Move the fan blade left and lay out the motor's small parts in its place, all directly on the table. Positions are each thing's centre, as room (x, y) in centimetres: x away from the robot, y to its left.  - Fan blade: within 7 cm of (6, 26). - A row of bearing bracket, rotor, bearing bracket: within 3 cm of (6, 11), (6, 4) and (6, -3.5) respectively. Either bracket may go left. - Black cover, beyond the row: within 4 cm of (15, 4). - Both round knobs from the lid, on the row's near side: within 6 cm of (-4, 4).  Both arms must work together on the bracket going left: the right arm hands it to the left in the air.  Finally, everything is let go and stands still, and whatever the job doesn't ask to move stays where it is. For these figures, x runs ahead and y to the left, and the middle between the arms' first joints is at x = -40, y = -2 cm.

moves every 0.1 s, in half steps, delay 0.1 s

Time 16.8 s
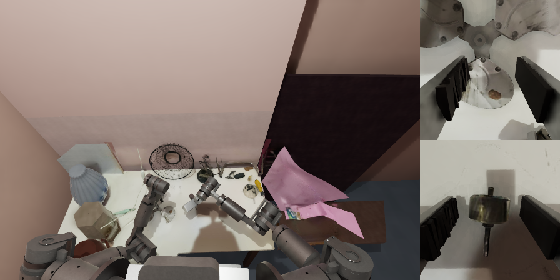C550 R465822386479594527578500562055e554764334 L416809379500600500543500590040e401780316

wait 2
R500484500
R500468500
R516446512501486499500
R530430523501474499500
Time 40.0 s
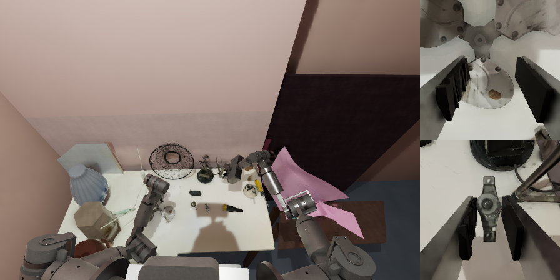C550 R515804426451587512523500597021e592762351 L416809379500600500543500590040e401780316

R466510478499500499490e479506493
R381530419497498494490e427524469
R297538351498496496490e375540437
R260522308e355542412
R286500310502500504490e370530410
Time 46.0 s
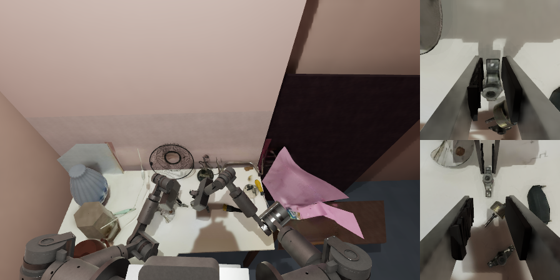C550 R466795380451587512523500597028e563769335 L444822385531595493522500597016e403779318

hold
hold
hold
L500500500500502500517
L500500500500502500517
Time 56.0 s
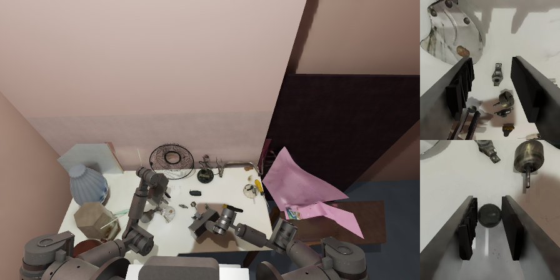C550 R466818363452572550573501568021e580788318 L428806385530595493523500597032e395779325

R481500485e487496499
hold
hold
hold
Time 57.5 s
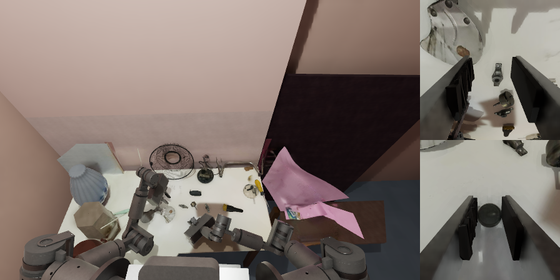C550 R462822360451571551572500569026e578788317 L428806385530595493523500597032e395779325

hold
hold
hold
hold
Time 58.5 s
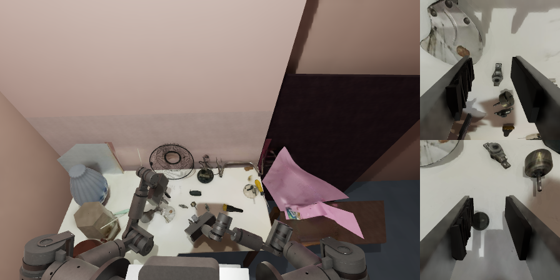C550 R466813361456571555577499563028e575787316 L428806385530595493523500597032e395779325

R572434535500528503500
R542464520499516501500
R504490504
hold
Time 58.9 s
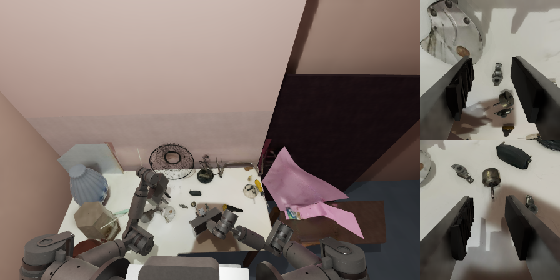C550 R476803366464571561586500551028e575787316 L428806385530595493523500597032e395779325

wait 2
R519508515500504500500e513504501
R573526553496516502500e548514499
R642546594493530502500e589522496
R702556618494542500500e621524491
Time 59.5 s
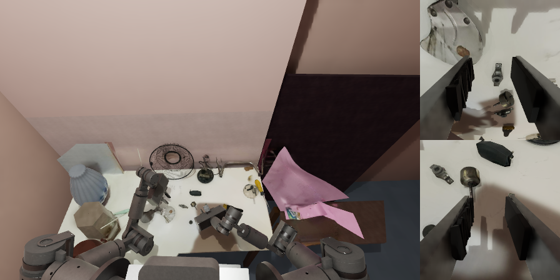C550 R487807374469572562590502543028e582789315 L428806385530595493523500597032e395779325

R746550624497548500500e638520485
R765536614500546497500e644510479
R758520594504542496500e635500477
R707504564506534497500e606494479
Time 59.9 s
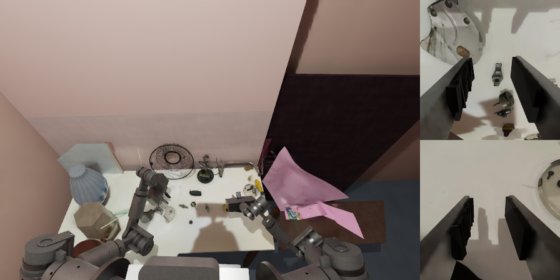C550 R539815400491572569599502511028e609792312 L428806385530595493523500597032e395779325

R632498538504522496500e565494487
R547498512501506499500e521496495
R510500501
hold
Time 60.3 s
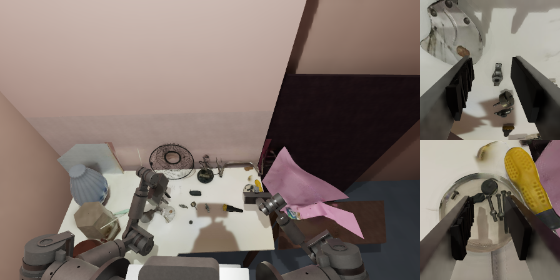C550 R562815407501571571600500498028e622791309 L428806385530595493523500597032e395779325

hold
hold
R498508526e490496513
R499522574e482490536
R502522579e483486539
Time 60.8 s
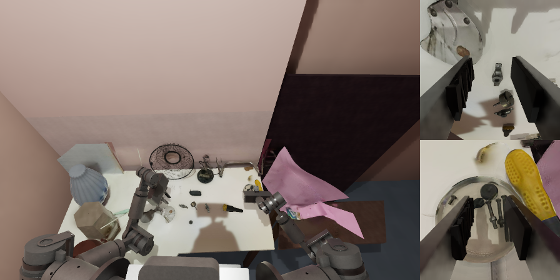C550 R562817412501571571600500498028e622791311 L428806385530595493523500597032e395779325

R502508535e491494519
R500500506
hold
hold
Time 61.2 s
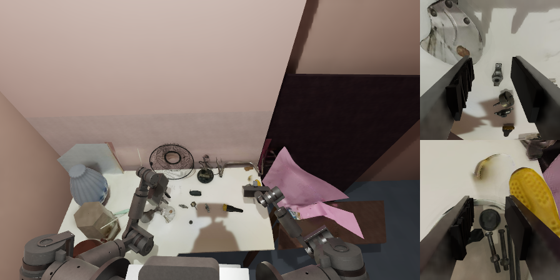C550 R563819419501571571600500498028e620790315 L428806385530595493523500597032e395779325

hold
R500502500
R500504500
R500506500
R500506500
R500504500
R500504500
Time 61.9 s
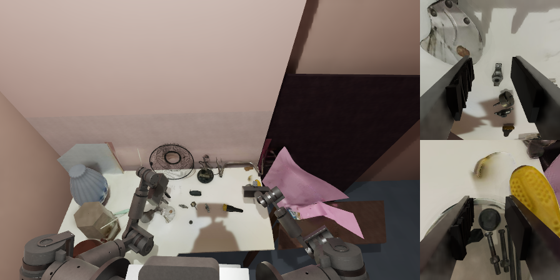C550 R563820419501571571600500498028e620790314 L428806385530595493523500597032e395779325

R499504499
R499504499
R500504500
hold
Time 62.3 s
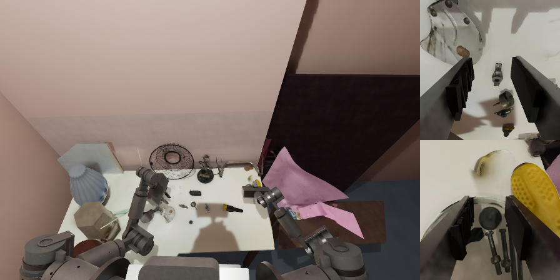C550 R563820419501571571600500498028e620790314 L428806385530595493523500597032e395779325

R499504501
R497504500
hold
R500502500
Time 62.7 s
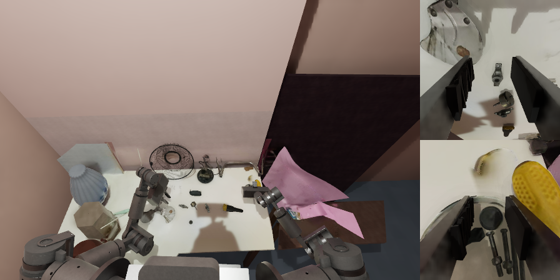C550 R562821419501571571600500498028e620790314 L428806385530595493523500597032e395779325

R500504500
R499504499
R497504500
hold
R500504500
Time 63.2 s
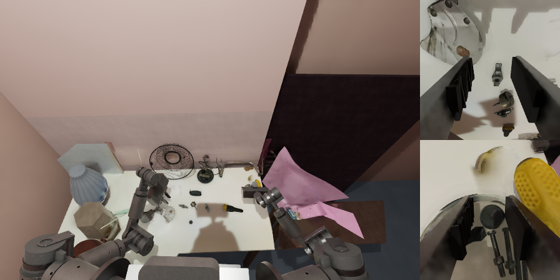C550 R562822419501571571600500498028e620790314 L428806385530595493523500597032e395779325

hold
hold
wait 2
R500500500500500500495
R500500500500500500495
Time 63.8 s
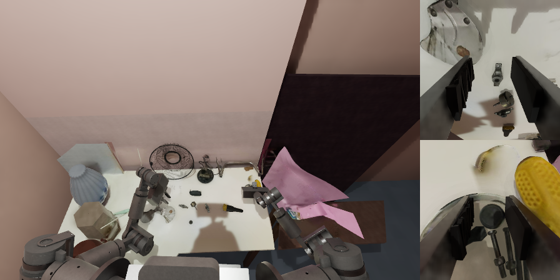C550 R562822419501571571600500498026e620790314 L428806385530595493523500597032e395779325

R500500500500500500493
R500500500500500500493
R500500500500500500493
R500500500500500500495
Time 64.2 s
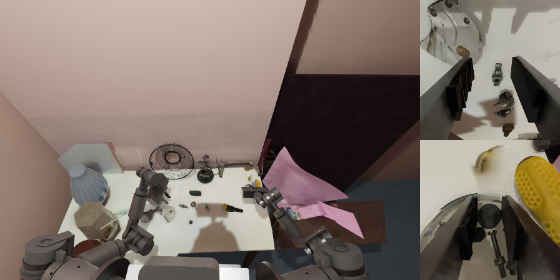C550 R562822419501571571600500498021e620790314 L428806385530595493523500597032e395779325

R500500500500500500495
R500500500500500500507
hold
hold
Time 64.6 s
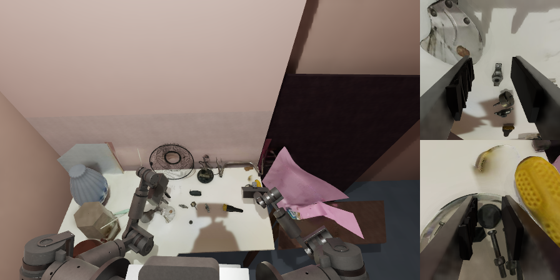C550 R562822419501571571600500498021e620790314 L428806385530595493523500597032e395779325

hold
R500484500
R500468500
R479446499501488499500
R458430498501474499500
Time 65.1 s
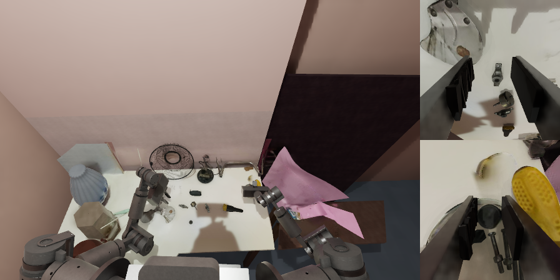C550 R561817418500571570600500500021e619789316 L428806385530595493523500597032e395779325

R436430497500470500500
R421432496500472500500
R452462498501484501500
R487488502
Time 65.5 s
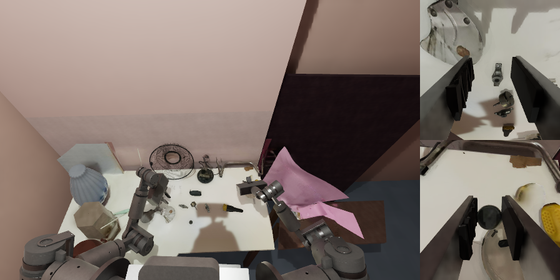C550 R548804418486571569598500519021e617786322 L428806385530595493523500597032e395779325

hold
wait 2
R476508488499496499500e490502499
R414526454499486499500e466508495
R342544411499472499500e442516486
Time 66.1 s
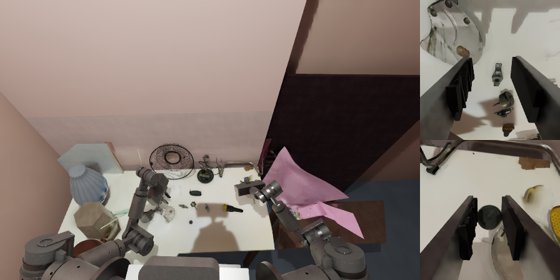C550 R542805415484571568597500523021e614786322 L428806385530595493523500597032e395779325

R293554366497460500500e422518481
R274550329497452500500e412518474
R286538313500452500500e410514473
R313524316501456501500e417508474
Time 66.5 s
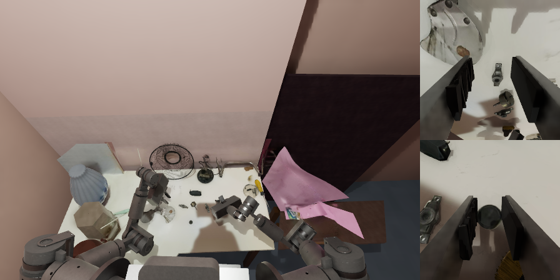C550 R498815384464572560585500552021e599790319 L428806385530595493523500597032e395779325

R360514348501466501500e436504478
R417506402500478503500e460502484
R471502461500492503500e487502493
R494502494
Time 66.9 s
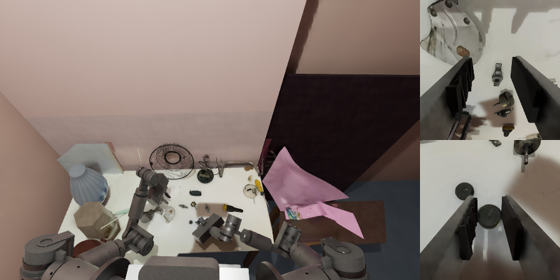C550 R473818358451571551572500569021e587791314 L428806385530595493523500597032e395779325

hold
hold
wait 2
R500508500e501500499
R500524500e506504494
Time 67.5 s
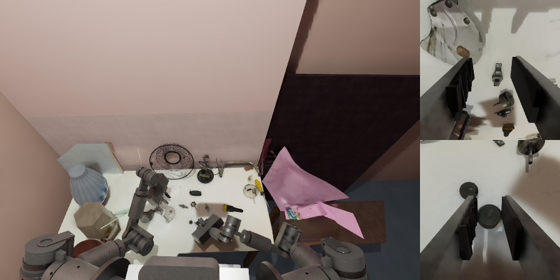C550 R473818357451571551572500569021e587791314 L428806385530595493523500597032e395779325

R503528500e505504491
R503514500e501502496
hold
hold
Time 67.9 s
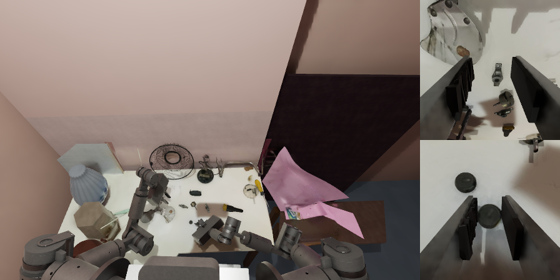C550 R473822357451571551572500569021e588792313 L428806385530595493523500597032e395779325

hold
hold
R500500500500500500514
R500500500500500500509
hold
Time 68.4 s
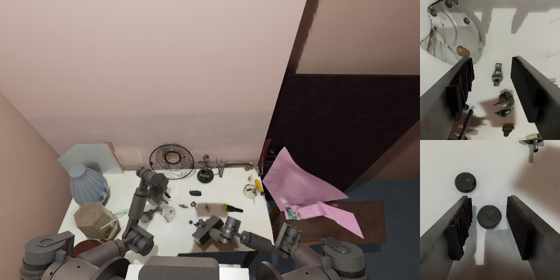C550 R473822357451571551572500569031e588792313 L428806385530595493523500597032e395779325

hold
hold
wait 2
R500484500
R500468500
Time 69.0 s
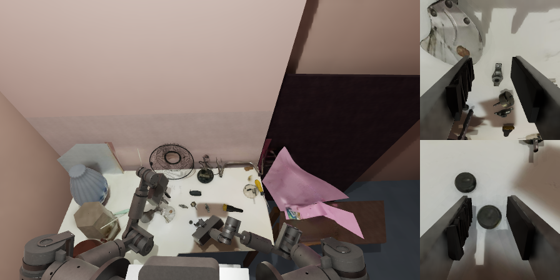C550 R473822357451571551572500569031e588791313 L428806385530595493523500597032e395779325

R523444499
R548430499e518500504
R572430502e537502505
R586438499
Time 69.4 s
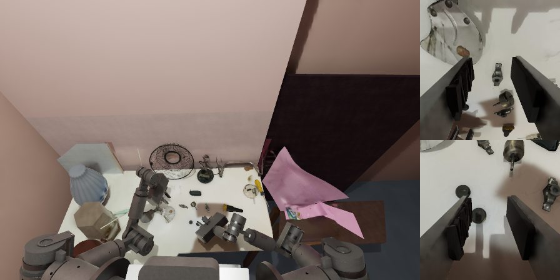C550 R480809357451571551572500569031e590791315 L428806385530595493523500597032e395779325

R552464500
R509490503
hold
hold
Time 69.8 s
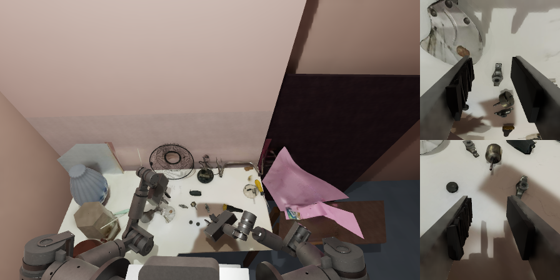C550 R489803357451571551572500569031e596791316 L428806385530595493523500597032e395779325

hold
hold
hold
hold
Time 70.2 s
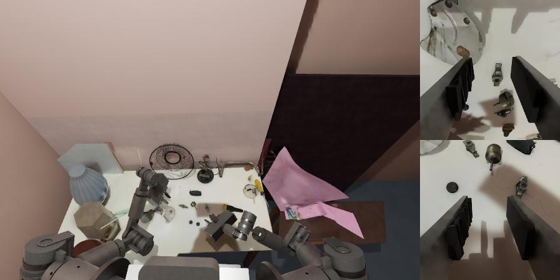C550 R489803357451571551572500569031e596791316 L428806385530595493523500597032e395779325

hold
hold
hold
hold
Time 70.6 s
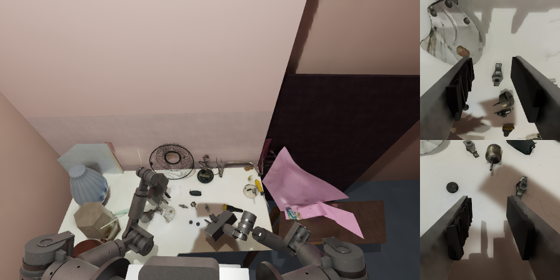C550 R489803357451571551572500569031e596791316 L428806385530595493523500597032e395779325

hold
hold
hold
hold
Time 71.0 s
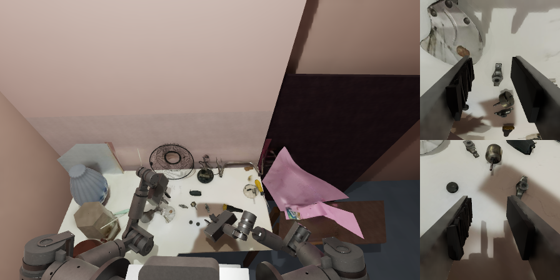C550 R489803357451571551572500569031e596791316 L428806385530595493523500597032e395779325

done
